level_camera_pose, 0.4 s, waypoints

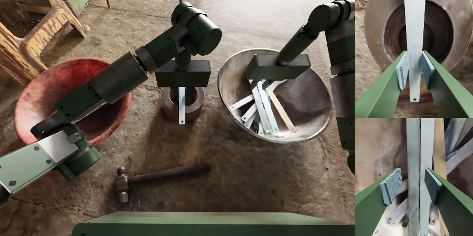R 306 491 367, 1 99 13, 100 -1 0, 40. L 15 482 319, 1 100 1, 100 -1 0, 21. Camera 579, 0 90 43, 100 0 0
R577623342501599513600499500040 L504621330501600501600499500021

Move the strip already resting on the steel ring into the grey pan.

R576621341501599512600499500039 L505622330501600501600499498000
